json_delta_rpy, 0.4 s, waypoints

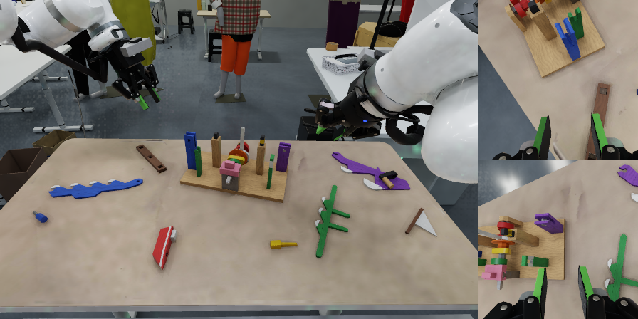R 443 -216 244, 62 14 -77, -19 -93 -32, 36. L 665 248 206, -22 -47 -85, -81 58 -11, 45. Camera -75 5 557, 79 -3 -61, -2 -100 2

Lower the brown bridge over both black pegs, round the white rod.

{"right": {"position": {"x": 0.1, "y": -0.2, "z": 0.2}, "rotation": {"roll": -0.1, "pitch": 0.1, "yaw": 0.0}}, "left": {"position": {"x": 11.4, "y": 36.7, "z": -40.8}, "rotation": {"roll": 6.2, "pitch": -2.5, "yaw": -5.5}, "grip": 0.50}}
